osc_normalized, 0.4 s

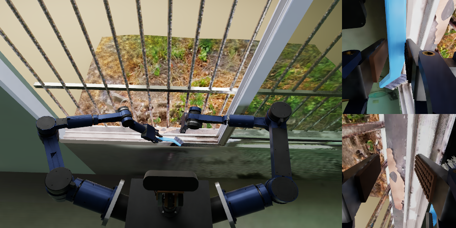R 484 -69 132, 24 16 -96, -97 0 -25, 41. L 409 67 105, 15 -49 -86, 98 0 18, 21. Camera -148 7 1216, 56 -1 -83, 2 -100 2

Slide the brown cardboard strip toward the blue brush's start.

[0.136, 0.342, -0.179, 0.247, -0.032, 0.065, 0.07, -0.022, 0.443, 0.021, 0.000, 0.000, 0.000, 0.64]
